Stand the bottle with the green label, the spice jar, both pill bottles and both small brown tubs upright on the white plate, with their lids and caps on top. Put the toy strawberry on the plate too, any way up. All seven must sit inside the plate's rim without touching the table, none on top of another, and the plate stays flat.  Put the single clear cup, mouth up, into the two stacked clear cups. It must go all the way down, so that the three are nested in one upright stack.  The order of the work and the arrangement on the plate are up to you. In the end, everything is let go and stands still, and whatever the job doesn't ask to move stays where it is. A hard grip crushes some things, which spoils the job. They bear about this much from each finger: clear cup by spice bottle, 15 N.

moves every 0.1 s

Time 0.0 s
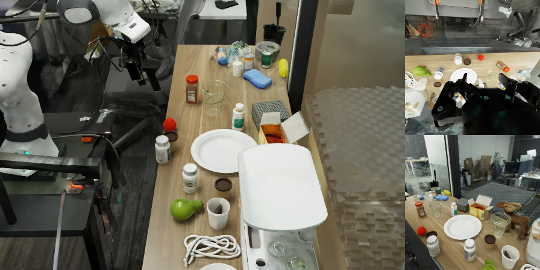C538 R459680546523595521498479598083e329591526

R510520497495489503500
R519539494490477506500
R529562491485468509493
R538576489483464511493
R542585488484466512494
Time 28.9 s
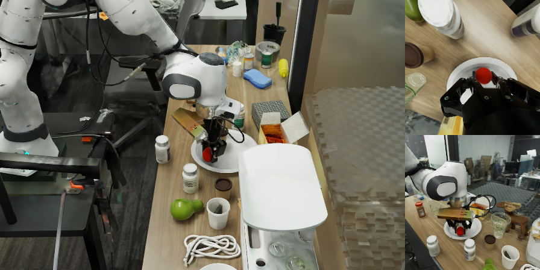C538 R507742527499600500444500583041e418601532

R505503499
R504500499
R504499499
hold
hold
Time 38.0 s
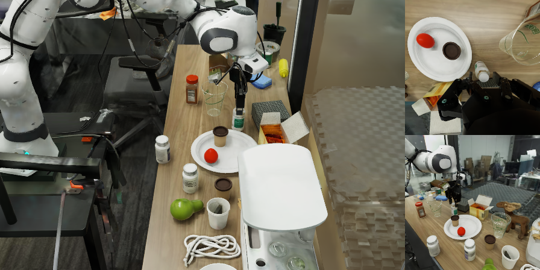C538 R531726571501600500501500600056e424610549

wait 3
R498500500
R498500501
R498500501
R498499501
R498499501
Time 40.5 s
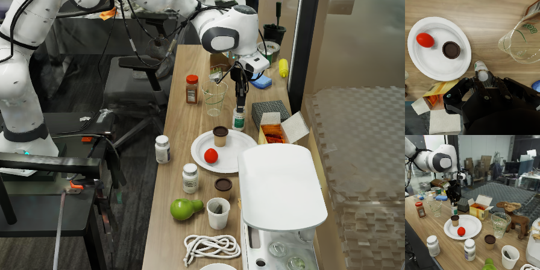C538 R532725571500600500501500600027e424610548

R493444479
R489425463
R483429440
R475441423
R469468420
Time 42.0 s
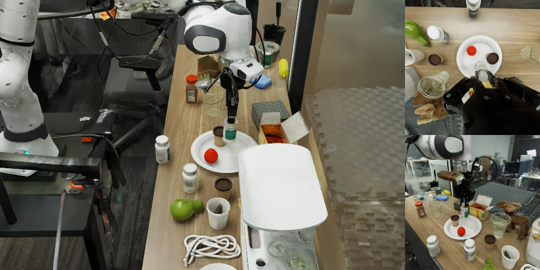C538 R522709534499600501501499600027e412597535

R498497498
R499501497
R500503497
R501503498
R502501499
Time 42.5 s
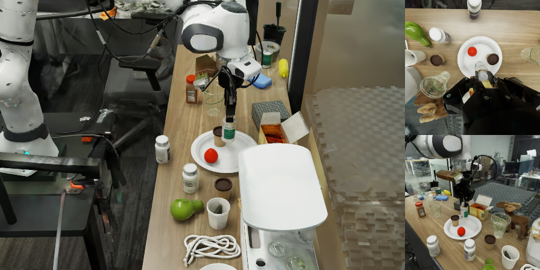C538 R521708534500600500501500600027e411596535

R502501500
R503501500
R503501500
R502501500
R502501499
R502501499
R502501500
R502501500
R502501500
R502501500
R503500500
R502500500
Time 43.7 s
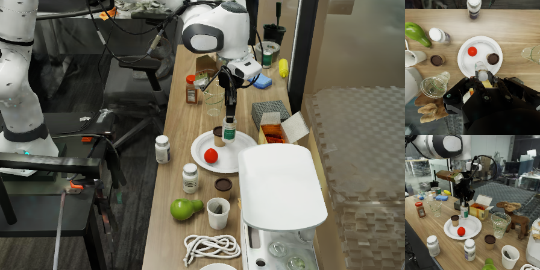C538 R522709534500600500502500600027e411596535

hold
hold
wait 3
R500508500
R501517500
R500525501
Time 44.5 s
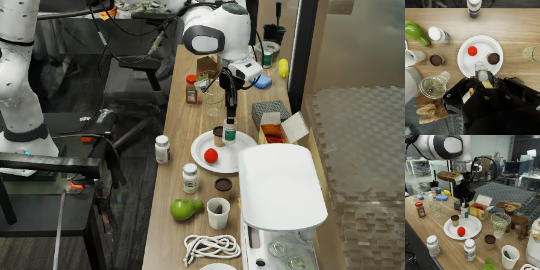C538 R522711533500600499502501600027e412597536

R499530502
R497530503
R494528505
R492523506
R490519508
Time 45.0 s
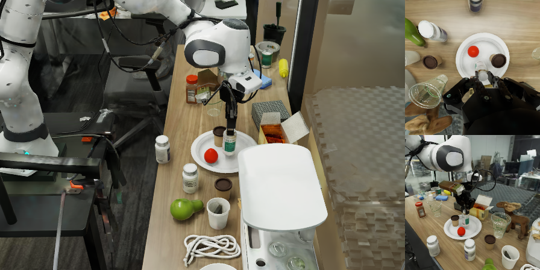C538 R522721533499600498501502600027e416600537

R490514508
R490511508
R490508508
R491506507
R492504507
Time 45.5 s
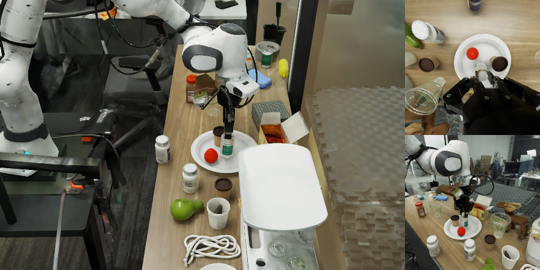C538 R521725534499600498501502600027e417601537

R493502506
R494501506
R494501506
R494500505
R494500505
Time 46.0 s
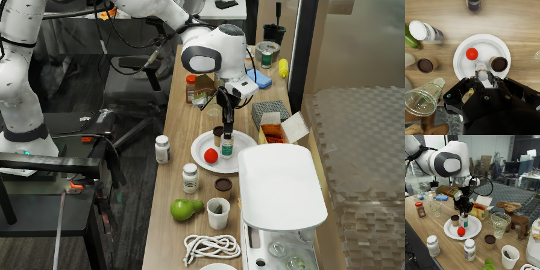C538 R520725534500600498502502600027e417601537

R495500504
R495500503
R496500501
R498500500
hold
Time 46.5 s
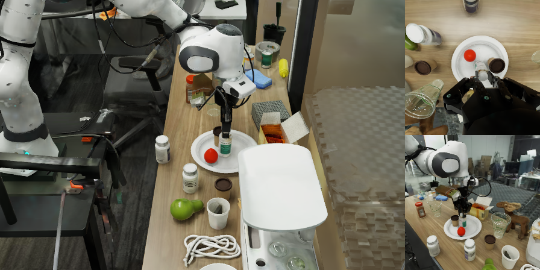C538 R519725536500600500502500600027e416600537

hold
hold
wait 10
R500500499500500500517
R500500499500500500517
R500500499500500500517
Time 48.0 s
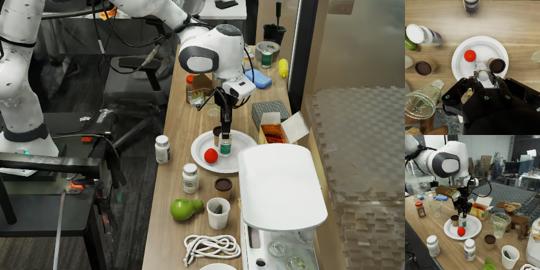C538 R519725535500600500502500600038e416600537

R500500499500499500510
hold
hold
hold
hold
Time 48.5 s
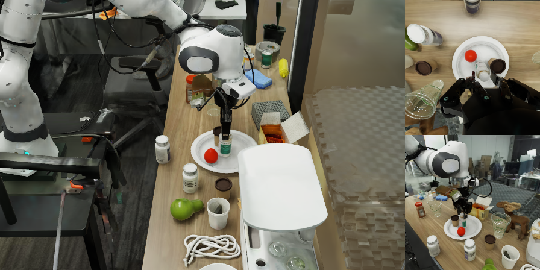C538 R519725535500600500501500600044e415600536

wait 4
R501481495
R500463489
R498466460
R495475431
R493499409499501500532
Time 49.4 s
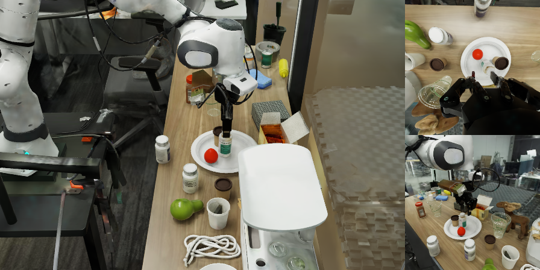C538 R519717524501600500501500600045e413597533

R491519402500501501532
R492533411500500501530
R496540422500500500521
R502538441499500499513
R507534454499500499505
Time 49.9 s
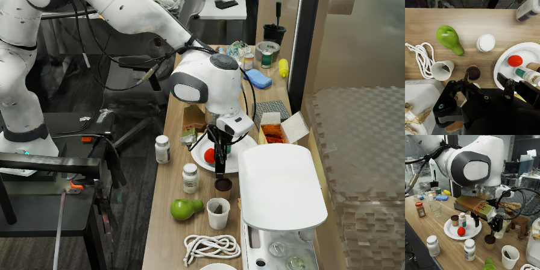C538 R513726493499600501502499600076e416600524

R511522473
R513513486
R513506493
R512503496
R511503496
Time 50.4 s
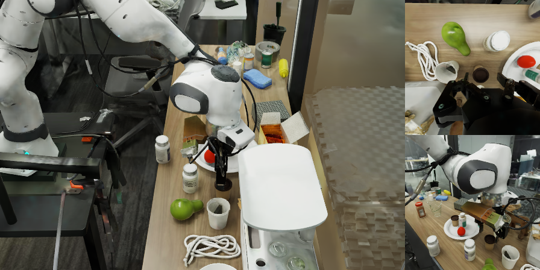C538 R514730488498600501502499600076e419603522

R510503497
R508504497
R505504497
R503503498
R501501499
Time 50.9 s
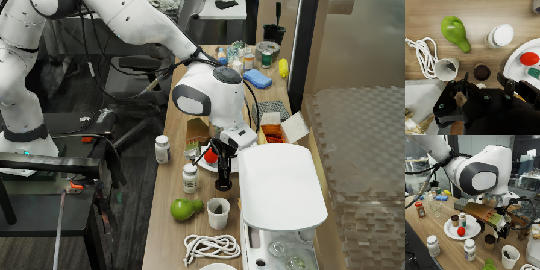C538 R516731488500600500502500600076e420604522

hold
hold
R499498500
R498499500
R498499500
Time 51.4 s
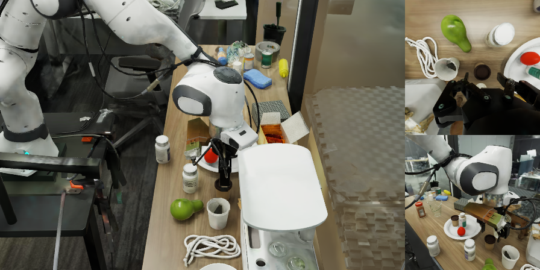C538 R517731487500600500502500600076e421605522

hold
hold
hold
R498499501
R498499501
R498499501
R498499501
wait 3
R499506501
R500512500
R501516500
R502519499
R503519499
R502517499
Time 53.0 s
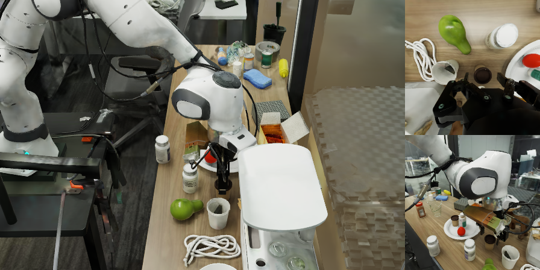C538 R515735488499600500502500600076e422606522

R503513500
R504509500
R504507500
R505506500
R505506500
R504506500
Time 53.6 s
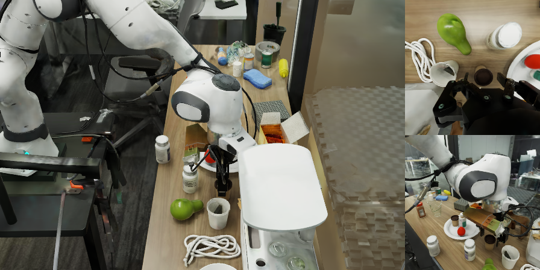C538 R515736487499600500502500600076e422606522

R504506500
R503504500
R503502500
R502500499
R502499499
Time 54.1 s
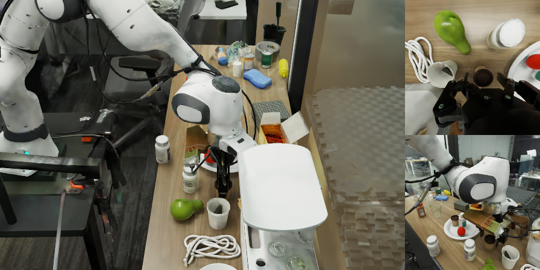C538 R516738488500600500502500600076e423607522

R502499498
R502499499
hold
hold
hold
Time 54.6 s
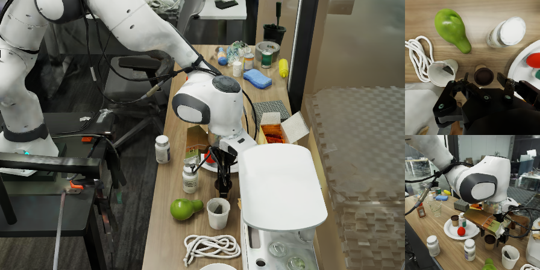C538 R516737487500600500502500600076e423607521

hold
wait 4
R499499500500500500461
R499499500500500500461
R499499500500500500463
R499499500500500500472
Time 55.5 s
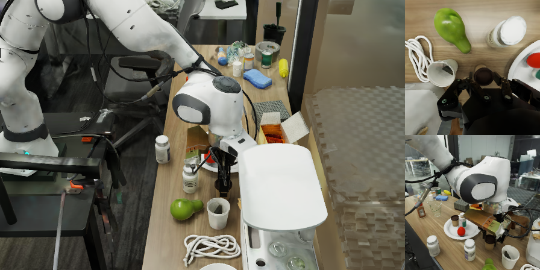C538 R517738487500600500502500600054e423607521

R499499500500500500480
R499500500500500500486
R499500500500500500486
R499500500500500500486
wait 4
R499482500
R499465500
R499439500
R498418499
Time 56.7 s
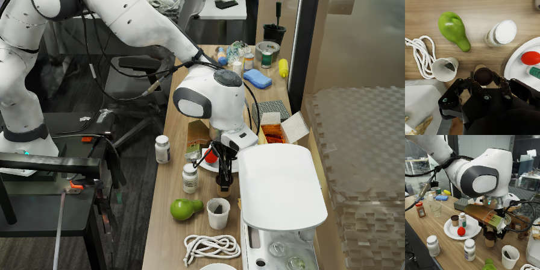C538 R517730488500600501502499600051e420604522

R498405502
R498401506
R506421527
R515443546497502501490
R523485560497502502490
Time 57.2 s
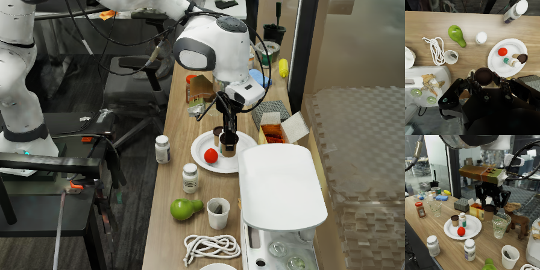C538 R520700496502600503500497600051e410596525

R529517567497502502490
R530544563497502502490
R532558555496502502490
R532561543496502500490
R531559535497502499490
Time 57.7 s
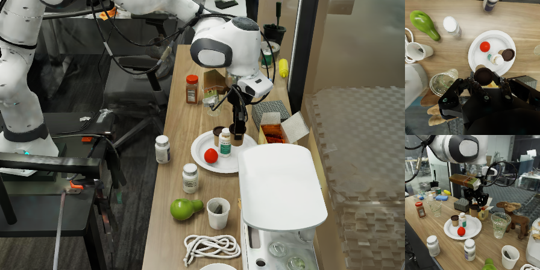C538 R527715521498600502499498600051e418602531

R527547525497502499490
R523537518498503498490
R519521509498503498490
R515509504498503498490
R512500501498503498490
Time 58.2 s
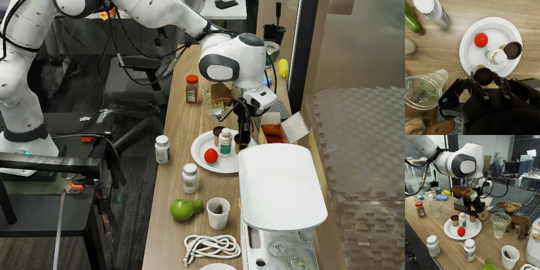C538 R531727527498600501500499600051e425609534

R510497501499502498490
R508497501499502498490
R507499501
R505500501
R504501501
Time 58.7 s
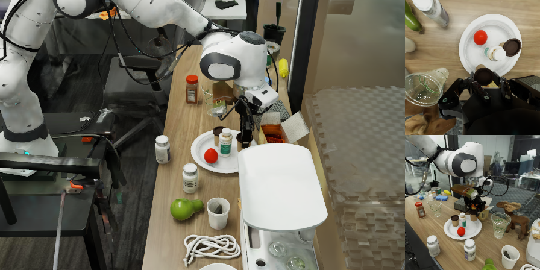C538 R533726527499600501501499600051e426609534

R503502501
R502502500
hold
R500500498
R500499498
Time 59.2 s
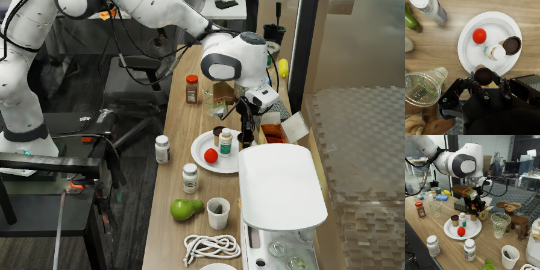C538 R534727528500600501502499600051e426609534

R499499498
R499499498
R499499498
R499499498
hold
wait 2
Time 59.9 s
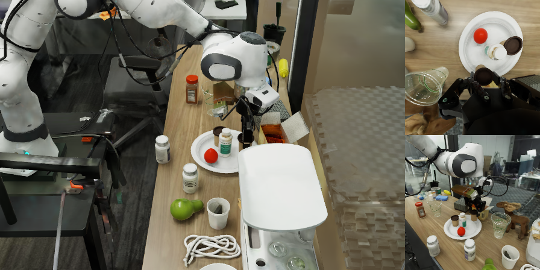C538 R534727527500600500502500600051e426610534

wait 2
R498507502
R497515503
R495522504
R493526506
R492525507
R492521507
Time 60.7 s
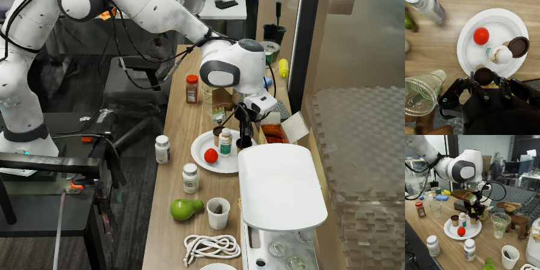C538 R533733528499600500501500600051e428611535

R492515506
R493511506
R494507505
R495504505
R496503505
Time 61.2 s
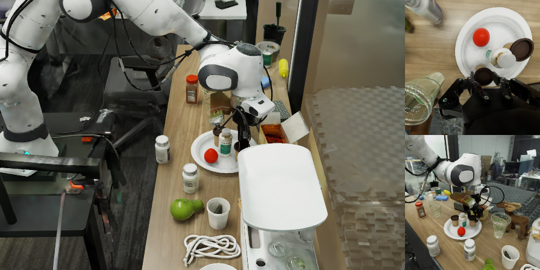C538 R532736528499600499501501600051e428612535

R496502504
R496502504
R496502504
R496502504
R497501504
R498499503
R499498502
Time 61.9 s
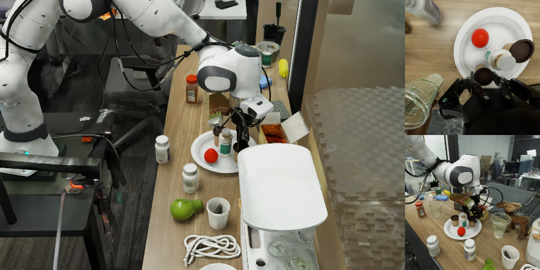C538 R531737529500600500501500600051e428612535

R499497501
R499497501
R499498500
R499498500
hold
hold
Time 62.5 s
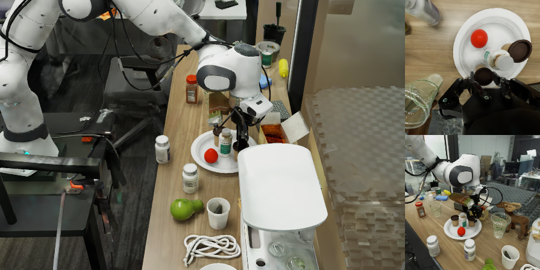C538 R531736529500600500502500600051e428611535

hold
hold
hold
R500500500500500500516
R500500500500500500516
R500500500500500500516
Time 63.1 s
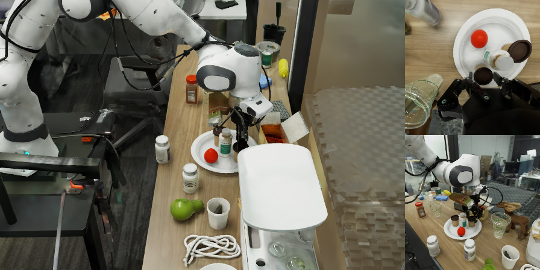C538 R531736529500600500502500600062e428611535

R500500500500500500509
hold
hold
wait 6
R500482500
R500463500
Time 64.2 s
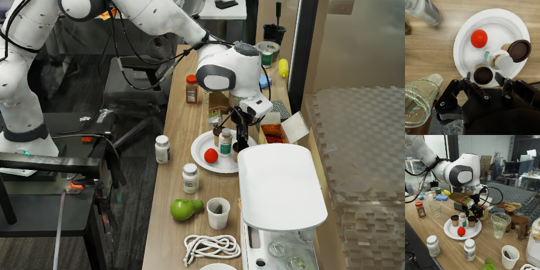C538 R531735529500600501502499600067e426610534

R489441492
R477425483
R455439464
R436459449
R422489440498498502500
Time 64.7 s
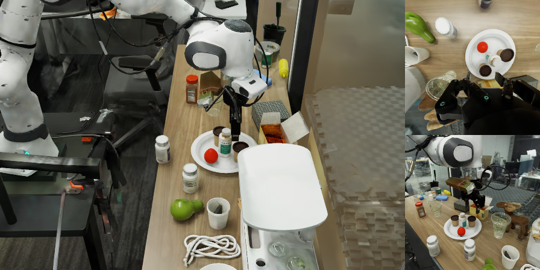C538 R522715520501600502503498600067e414599531

R416509438498498502500
R423520444498498501500
R431523451498498500500
R446519462498498500500
R459514470497498499500
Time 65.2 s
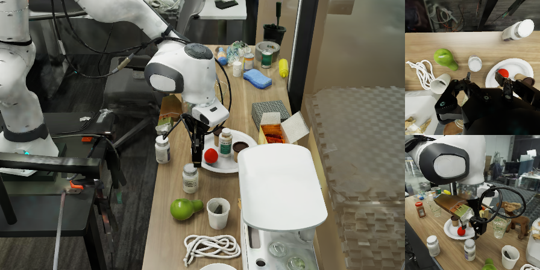C538 R497722500499600502504498600067e403591525

R477506481497497499500
R489500489498497499500
R498496494498497499500
R501495494498498499500
R502496494498498499500
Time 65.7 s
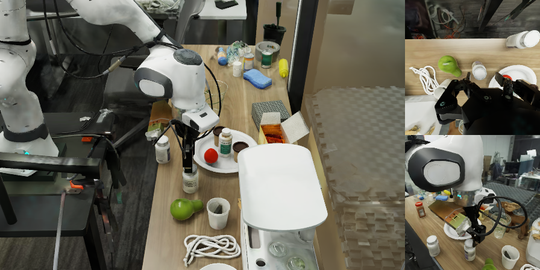C538 R492724498499600502503498600067e400590525

R502497494498498499500
R501498494
R501498495
R500499497
hold
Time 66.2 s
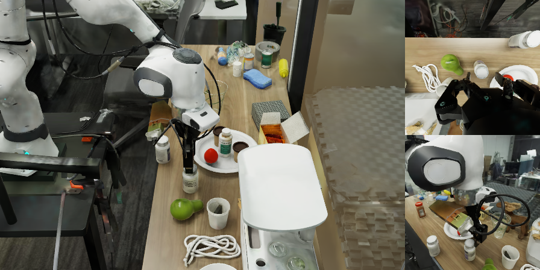C538 R493723496500600501502499600067e400590524

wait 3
R501507501
R502513500
R502517500
R503520499
R503520500
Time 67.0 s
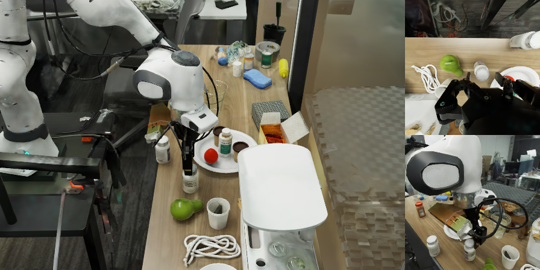C538 R492725496500600500501500600067e400590525

R503518500
R503514501
R504510501
R504507501
R505506501
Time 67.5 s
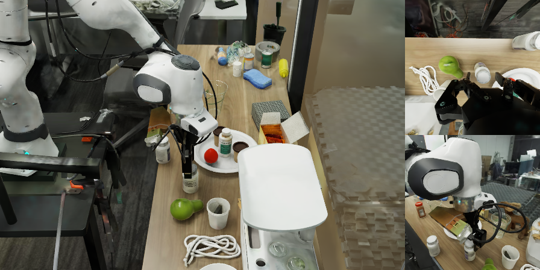C538 R492728496500600499501501600067e402591524

R505506501
R505506501
R504506501
R504505501
R505503501
R505501500
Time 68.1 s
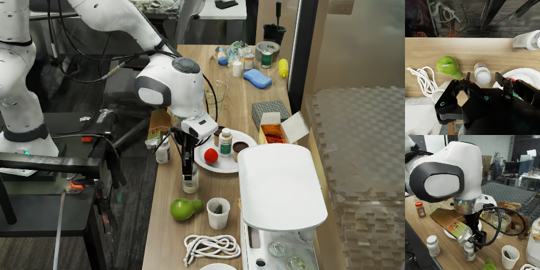C538 R492730496500600500501500600067e403592524

R504500500
hold
hold
hold
R498499500
R498499500
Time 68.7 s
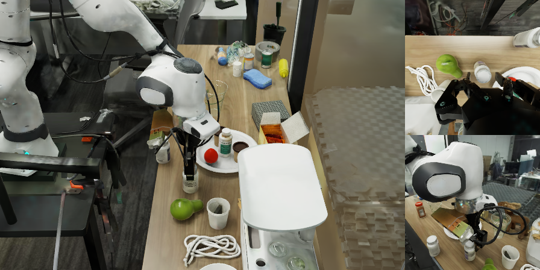C538 R493730496500600500501500600067e404592524

R498499500
R498499500
R498499501
R498499501
R498499501
R498499501
R498499501
R498499501
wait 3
R499499500500500500460
R499498500500500500460
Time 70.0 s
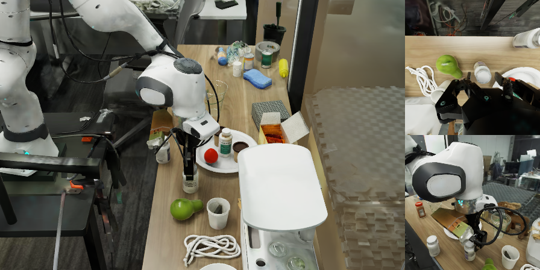C538 R493730496500600500501500600061e404592524

R499498500500500500461
R499498500500500500469
R500499500499500500478
R500499500499500500485
R499500500499500500485
R499500500499500500485
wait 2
